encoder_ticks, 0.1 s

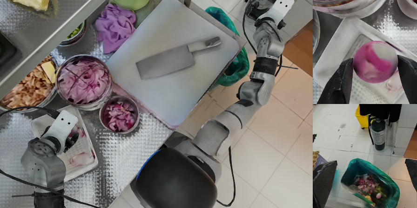R joints 14 -69 -65 42 70 43 -21, 89 -632 110, 25 -83 -49, -97 -18 -19, 81. L joints -108 63 -79 0 -44 48 -62, 337 84 126, 22 -40 -89, -97 -12 -19, 48. Camera 75 -4 870, 14 -18 -97, -79 -62 0
2212,1259,1313,2523,2843,2533,1806,81,817,2767,1144,2053,1545,2596,1348,48

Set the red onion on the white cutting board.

2247,1201,1260,2557,2901,2680,1766,82,802,2720,1198,2020,1471,2552,1285,4
